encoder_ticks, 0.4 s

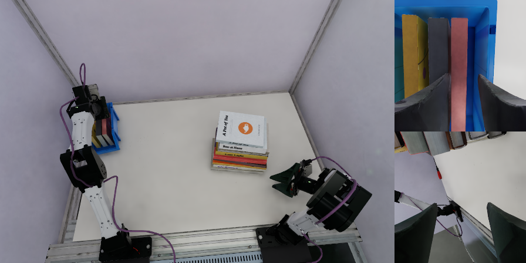R joints -50 90 37 -56 -64 -20, 197 -311 92, 60 69 -41, -29 -30 -91, 61. L joints 14 133 123 -37 3 3, 579 441 133, 68 12 -72, 17 -98 -1, 34. Camera -101 14 976, 54 -2 -84, -7 -100 -2
1477,3071,2466,1409,1317,1824,61,2202,3557,3451,1629,2077,2086,34

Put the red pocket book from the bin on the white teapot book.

1477,3071,2466,1409,1317,1824,60,2200,3558,3424,1654,2075,2086,33
